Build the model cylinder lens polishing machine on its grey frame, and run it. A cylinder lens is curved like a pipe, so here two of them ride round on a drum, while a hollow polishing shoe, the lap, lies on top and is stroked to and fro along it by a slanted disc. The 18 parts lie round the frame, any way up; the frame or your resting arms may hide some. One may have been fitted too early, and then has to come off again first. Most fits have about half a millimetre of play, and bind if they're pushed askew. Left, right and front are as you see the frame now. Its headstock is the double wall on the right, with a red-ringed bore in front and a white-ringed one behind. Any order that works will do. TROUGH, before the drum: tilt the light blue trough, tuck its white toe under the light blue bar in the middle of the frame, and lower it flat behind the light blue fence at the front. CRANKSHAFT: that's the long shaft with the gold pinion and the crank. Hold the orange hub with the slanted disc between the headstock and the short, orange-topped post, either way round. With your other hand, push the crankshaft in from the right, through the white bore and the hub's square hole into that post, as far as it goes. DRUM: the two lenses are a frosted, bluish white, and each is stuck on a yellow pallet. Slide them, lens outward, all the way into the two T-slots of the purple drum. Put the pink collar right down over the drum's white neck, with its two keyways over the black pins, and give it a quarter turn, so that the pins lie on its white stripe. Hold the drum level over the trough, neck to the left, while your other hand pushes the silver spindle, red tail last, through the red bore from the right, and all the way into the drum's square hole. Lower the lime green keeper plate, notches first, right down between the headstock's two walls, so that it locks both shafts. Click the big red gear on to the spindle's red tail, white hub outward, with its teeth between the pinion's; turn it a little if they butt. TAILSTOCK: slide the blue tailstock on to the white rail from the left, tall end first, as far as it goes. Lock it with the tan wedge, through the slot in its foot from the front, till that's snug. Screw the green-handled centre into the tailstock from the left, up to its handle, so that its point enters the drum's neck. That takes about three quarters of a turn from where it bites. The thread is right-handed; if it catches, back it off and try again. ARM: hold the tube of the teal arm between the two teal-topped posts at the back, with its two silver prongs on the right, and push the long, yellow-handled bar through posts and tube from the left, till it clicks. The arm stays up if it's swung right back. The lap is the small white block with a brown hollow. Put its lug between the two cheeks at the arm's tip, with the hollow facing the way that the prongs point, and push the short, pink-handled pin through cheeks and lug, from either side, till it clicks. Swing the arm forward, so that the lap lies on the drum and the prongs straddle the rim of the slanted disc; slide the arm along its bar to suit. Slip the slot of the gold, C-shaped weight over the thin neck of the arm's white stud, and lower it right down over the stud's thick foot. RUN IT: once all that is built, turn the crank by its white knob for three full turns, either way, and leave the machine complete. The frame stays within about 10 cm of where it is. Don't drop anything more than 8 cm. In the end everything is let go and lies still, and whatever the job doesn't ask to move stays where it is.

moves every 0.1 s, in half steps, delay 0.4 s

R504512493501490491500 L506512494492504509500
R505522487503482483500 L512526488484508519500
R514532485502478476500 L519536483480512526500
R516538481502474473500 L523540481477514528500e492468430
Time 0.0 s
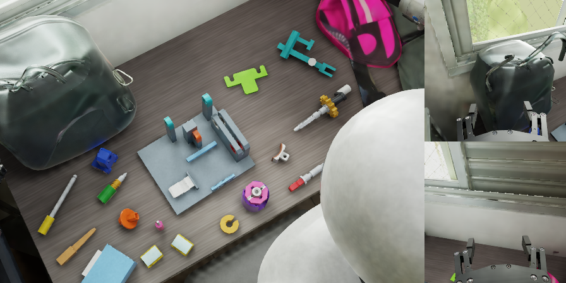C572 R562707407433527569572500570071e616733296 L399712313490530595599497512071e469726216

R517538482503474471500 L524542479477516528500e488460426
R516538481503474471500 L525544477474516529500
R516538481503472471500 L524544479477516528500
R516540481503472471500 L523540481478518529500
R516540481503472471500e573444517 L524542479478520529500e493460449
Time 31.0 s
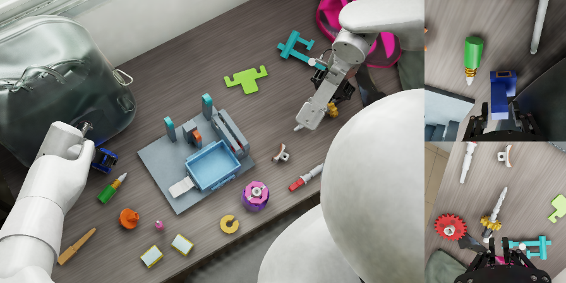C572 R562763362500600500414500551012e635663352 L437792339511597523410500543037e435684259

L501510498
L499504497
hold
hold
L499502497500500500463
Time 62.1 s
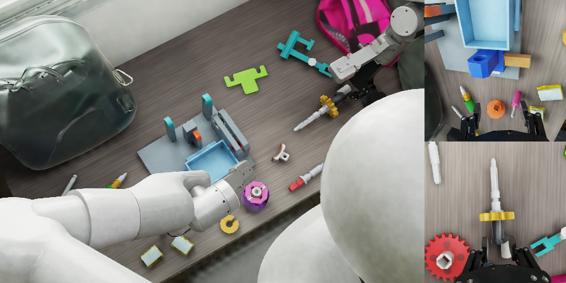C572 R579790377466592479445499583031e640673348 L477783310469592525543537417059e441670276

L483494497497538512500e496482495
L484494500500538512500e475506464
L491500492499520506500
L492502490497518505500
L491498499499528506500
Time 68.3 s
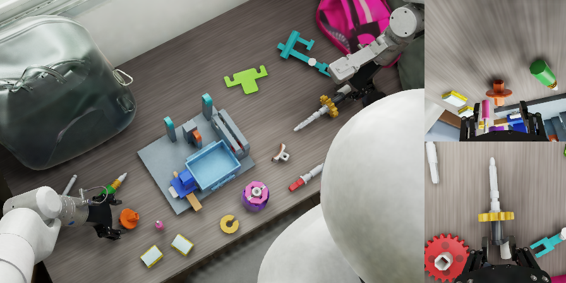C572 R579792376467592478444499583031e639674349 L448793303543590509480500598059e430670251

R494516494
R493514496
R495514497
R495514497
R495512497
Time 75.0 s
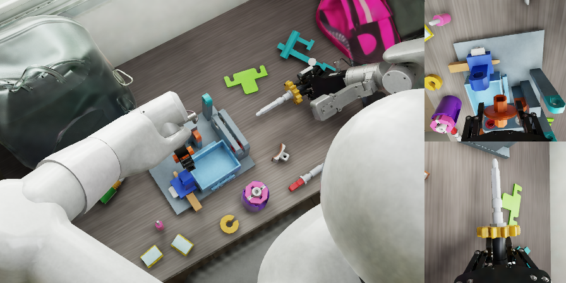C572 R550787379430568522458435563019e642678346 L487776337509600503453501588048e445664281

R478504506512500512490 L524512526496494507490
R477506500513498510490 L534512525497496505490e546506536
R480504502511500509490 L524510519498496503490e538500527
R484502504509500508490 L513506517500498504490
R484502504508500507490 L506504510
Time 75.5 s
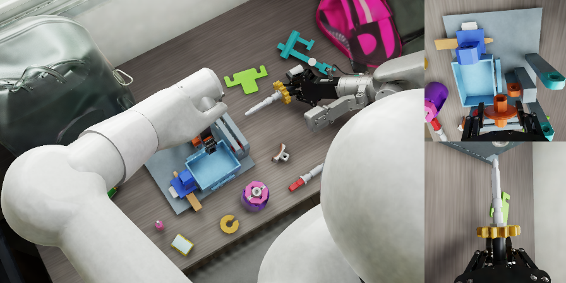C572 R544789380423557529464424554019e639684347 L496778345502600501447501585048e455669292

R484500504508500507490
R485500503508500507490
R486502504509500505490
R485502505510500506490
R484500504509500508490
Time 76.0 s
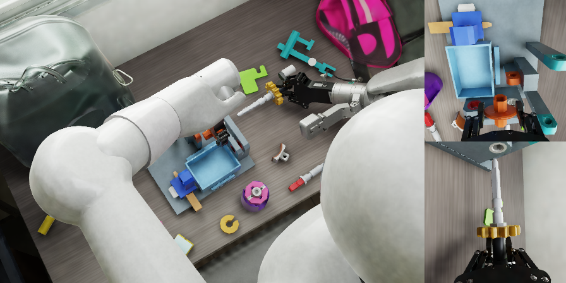C572 R540789380420549533469418548019e635688347 L500779349501600500446500584048e461670297

R489500503504500505490
R496500502
R500498504 Le505492503
R498496503 Le505492503
R498496503 L498496503
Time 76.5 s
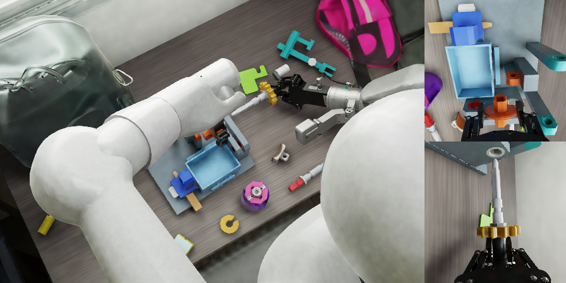C572 R537790380417543536473413542019e632692347 L500780348501600500446500584048e462670297

R498496503
hold
hold
hold
hold
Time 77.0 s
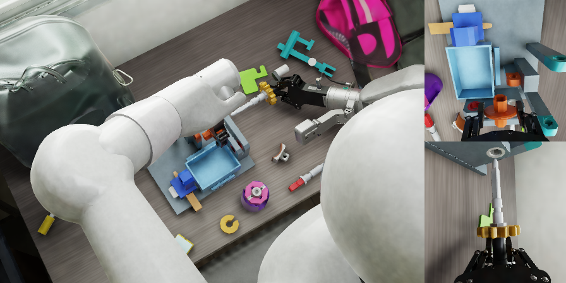C572 R537790381417543536473413542019e632692347 L500780348500600500446500584048e462669297

hold
R491500495 L500518500
R483500490499498497490 L499534502498498499490
R475502483 L497536505
R472498484 L497528510
R471498483 L497520510
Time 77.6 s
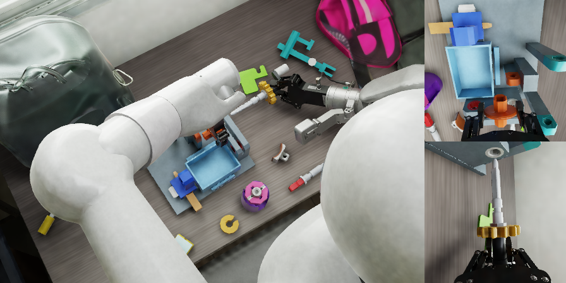C572 R536789381417543536473413542019e632692348 L500780349501600500446500584048e463670297

R473500482 L497516510
R482500487 L497510505
R492502493 L496510507
L493512508
L497508505
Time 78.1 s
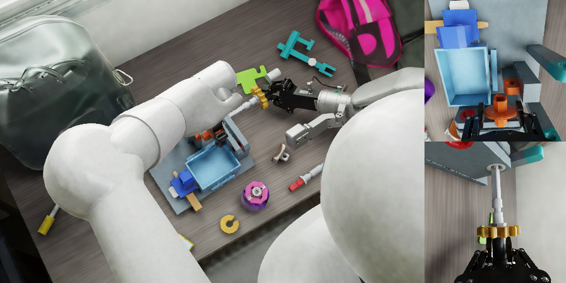C572 R530789377417544535472413542019e630693348 L499787351501600499445501583048e465674298

L497508505
L496510507e502520497
L494510506e500520496
L498510503
L494508506
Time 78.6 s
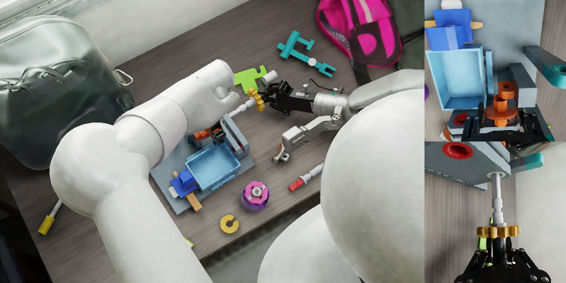C572 R530789376417544535472414542019e630694348 L498789352501600499445501583048e467675299

L496508507
L498506503
hold
hold
hold
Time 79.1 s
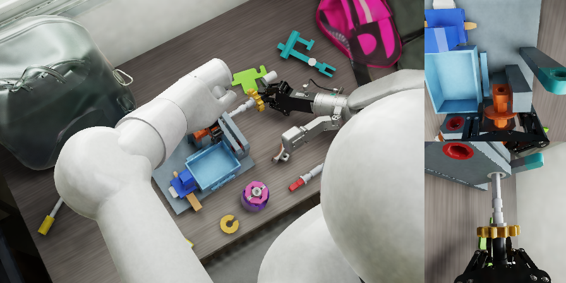C572 R529790376417544535472414542019e629694348 L497791354501600499445501583048e467678299

R491500495
R485498489 L500498500501500498490
R480500483
R478500482
R480498486
R485498486
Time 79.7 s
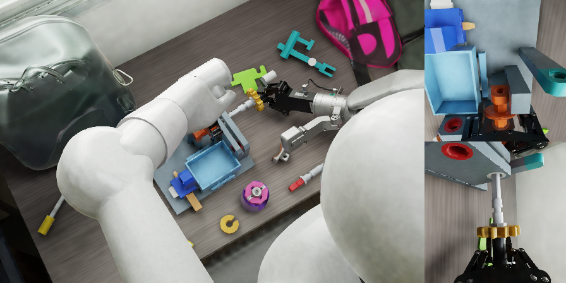C572 R528789376418544536472414542019e629694348 L497791354501600499445501583048e468678299

R484500484 Le492512493
R479498481 Le492514493
R478498478
R486500485
R489500487
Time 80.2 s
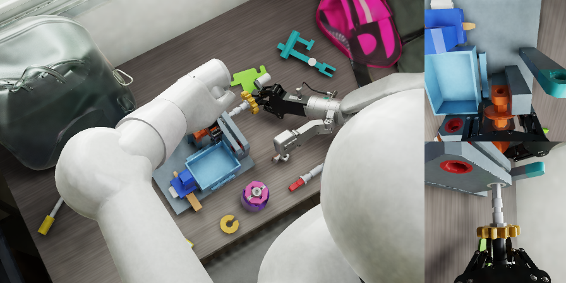C572 R526790375418544537472413541019e627695349 L497791354501600499445501584048e467678299

R491500488
R494500490
R498500492
R498500492
R497502494
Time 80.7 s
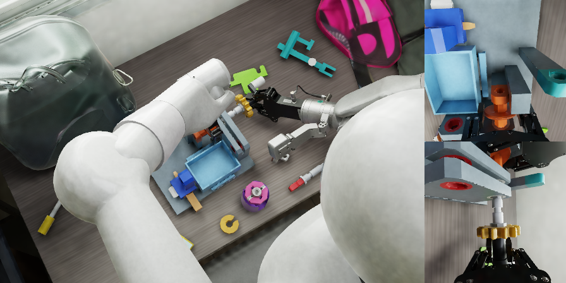C572 R522789372418544536472413542019e626696349 L497791354502600500445501583048e466679298

R497502494
R499500495
R500500496
hold
hold
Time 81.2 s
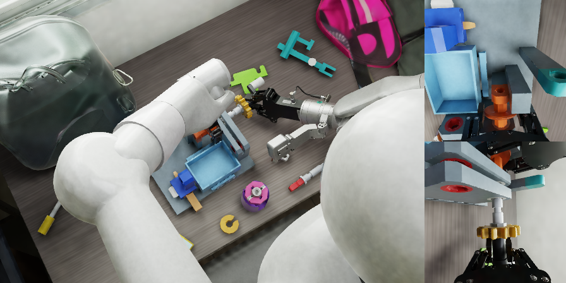C572 R522789372418544536472414542019e626696349 L497791354502600499445502583048e466680298

hold
L500500500500500500514
L500500500500500500509
L500500500500500500508
hold
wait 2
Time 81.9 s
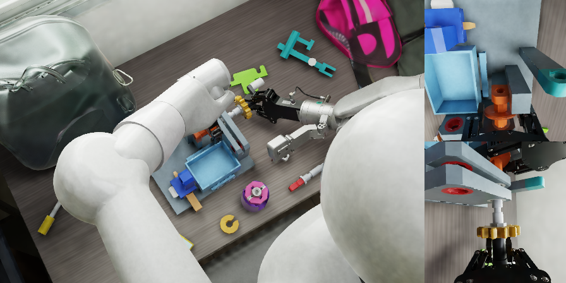C572 R522789371417544535472414542019e626696349 L497791354502600500445501583056e466680298

R497500498498502499490
R491500495499504497490
R488500493
R486500492
R493502496
R497502498
hold
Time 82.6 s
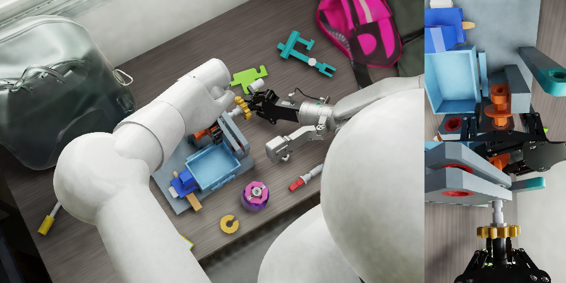C572 R521789370418545537472414542019e626696349 L497791354502600500445501583056e466680298

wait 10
R488500493
R481500489
R479500485
R477500480
R475498476
R470498473
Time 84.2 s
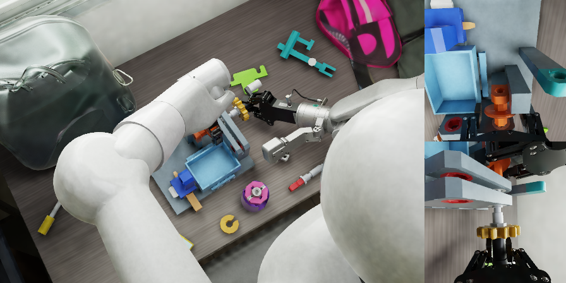C572 R520789371419545538472414542019e625697349 L497791354502600500445501583056e466680298

R471496471496496502490
R467496469495496504490
R466496466495494504490
R469496466495494504490
R474496469495494504490
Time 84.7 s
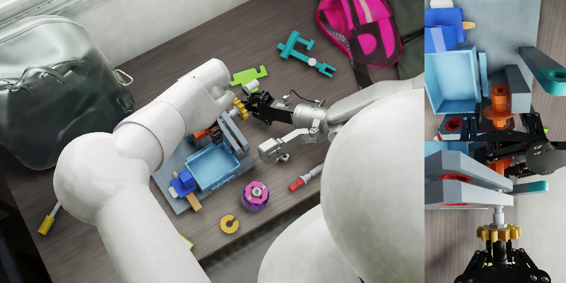C572 R519790371420546540471414542019e624698349 L497791354502600500445501583056e466680298

R477496468495494504490
R477496468496494502490
R479496469496494502490
R479496469495494504490
R478496471495494504490
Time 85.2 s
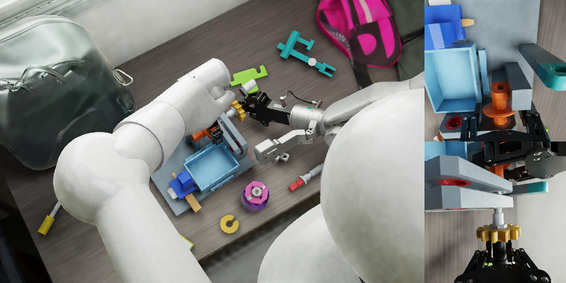C572 R518790371421545540472414542019e623699349 L497791354502600500445501583056e466680298

R478496471495494504490
R479496472495494504490
R484496477496494502490
R490498485
R492498486
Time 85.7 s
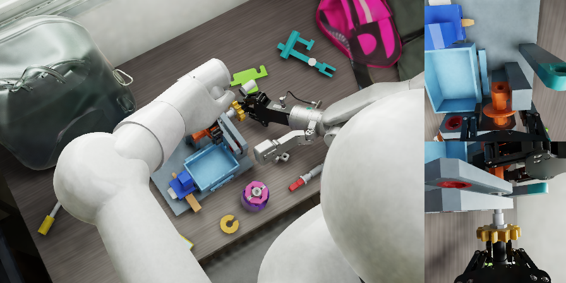C572 R516790369420545539472414542019e622699349 L497791354502600500445501583056e466680298

R492498486
R492498486
R492498486
R492498486
R492498486
R492498486
R492498486
R492498486
R494498490498500499490
R500498493499502497490
R502498497499502497490
R508500507502504497490
R506500506
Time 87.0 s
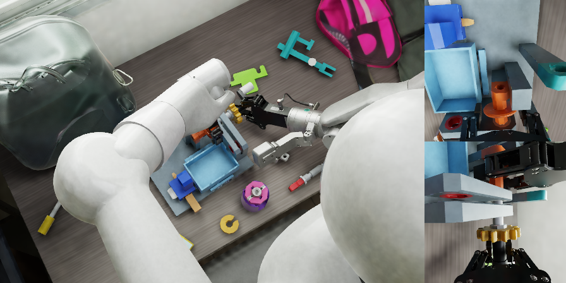C572 R516789368420545539472414542019e622699349 L497791354502600500445501583056e466680298

R506502506
R504502505
R504502505
R504502505
R506502506
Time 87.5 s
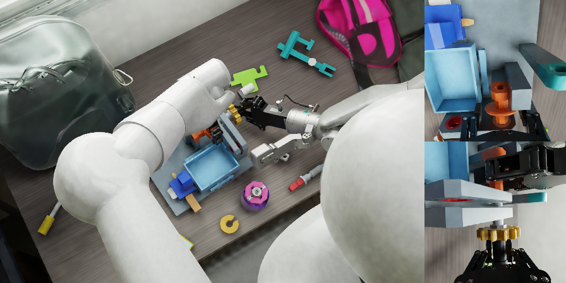C572 R515789368421546540471414542019e622699349 L497791354502600500445501583056e466680298

R504502505
R504502505
R502502504
R502502504
R502500504
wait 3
R498500499496498500490
R495500497491494499490
R491498495493494500490
R488498493
R487498490
R488498488
R493498489501498503490
R493496489502498504490
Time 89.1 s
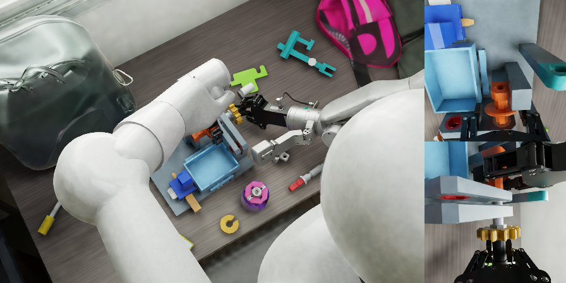C572 R515789368421548537470416545019e622698350 L497791354502600500445501583056e466680298

R490496489
R487496490502498504490
R487496490
R489498491
R489498491
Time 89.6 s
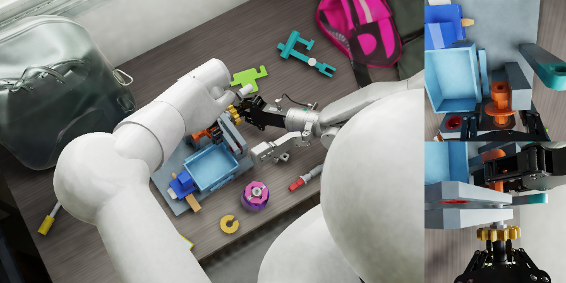C572 R515789367420547537470415544019e622698349 L497791354502600500445501583056e466680298

R490500489
R492498490
R492498490498498499490
R490498489
R490496489
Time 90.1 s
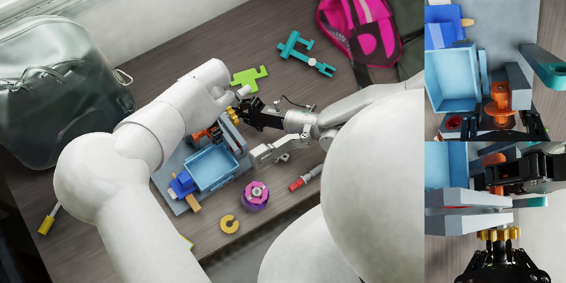C572 R514789367420546538471415543019e621699349 L497791354502600500445501583056e466680298

R490496489
R490498489
R490498489
R490498489
R490498489
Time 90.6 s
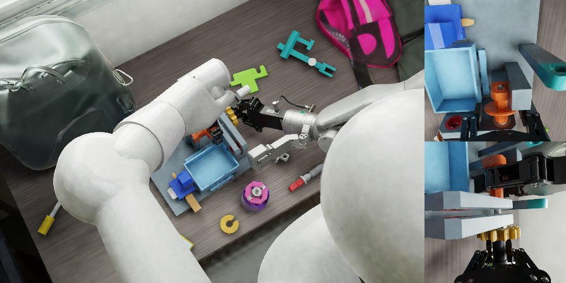C572 R513789366420547538470415543019e621699349 L497791354502600499445501583056e466680298

R490498489
R490496489
R490496489
R490498489
R490498489
R490498489
R490498489
R490498489
R494498494
R498500499500500500490
R498500499
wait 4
R498500499500500500514
R500502500500500500508
R498500499500500500506
R496496500
R494496499
R494494499
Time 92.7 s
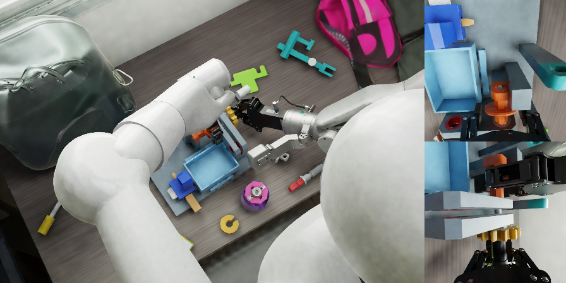C572 R514790367421548538470415544027e621699349 L497791354502600499445501583056e466680298

R496494500
R497496501
R497496501
hold
hold
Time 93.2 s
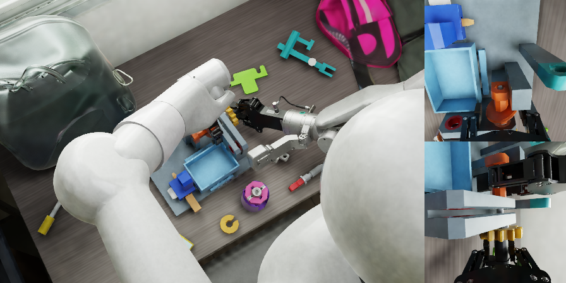C572 R513790366421547538470415543027e621699349 L497791354502600499445501583056e466679298

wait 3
R519490491500500500535 L500478500
R538478483500500500535 L500456500
R545482478501492491524 L492442493500492500500
R536484477500484484507 L483444481500484500500
R524484479501480482500 L471452467500476500500
R517484480501478482500 L464460455500472500500
R512488484500480484500 L470472460501478498500
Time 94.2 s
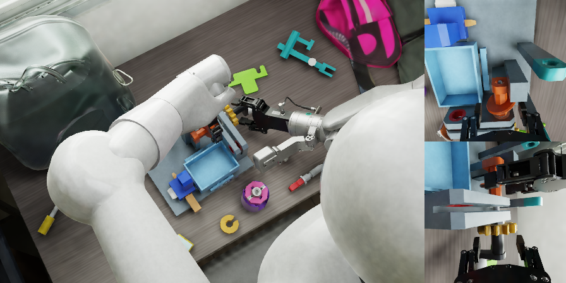C572 R518786363420548536468415543060e625696349 L496784353501600499443502582056e462676296

R509488484500480484500 L472478456501478498500e456482460
R508488479501478482500 L466478448500474500500e455480455
R506488482502482485500 L460478458501478503500
R504488481502482485500 L464482455500476500500
R505490475500478479500 L465482449498474499500e461490447
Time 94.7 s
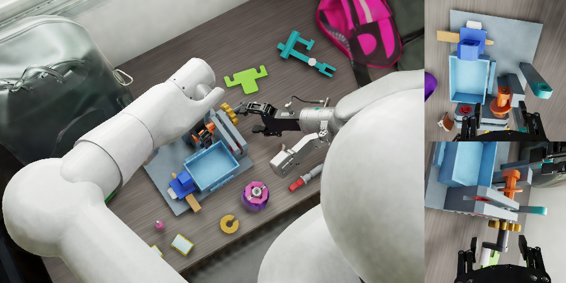C572 R522784357423561521448422535061e629686352 L489775343502600500426502568056e450674286

R503488479500480484500 L467486453498478499500e469474458
R499486481502480485500 L461484456502478501500
R502492476501478482500 L457484447502474501500
R499490478502480485500e491490507 L462488454500476500500e476464458
R500490477500480484500e489490507 L464488455500476500500e482454464
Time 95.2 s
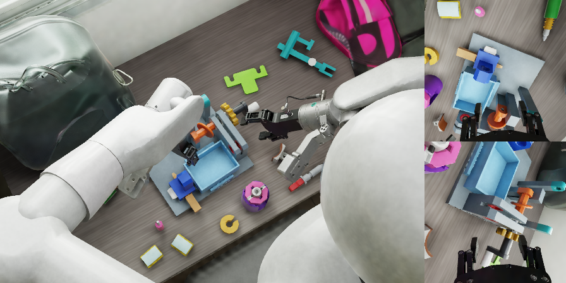C572 R523781351431572508431431523061e629680354 L479770331501600499413501550056e440670274

R500490472499478481500 L455484450500474504500
R494488478502480485500 L460488453499478502500
R495490476502480485500 L465488454500478500500
R500492472499478481500 L459488448500472500500e485472443
R498492476500480484500 L462488454500476500500e490470450
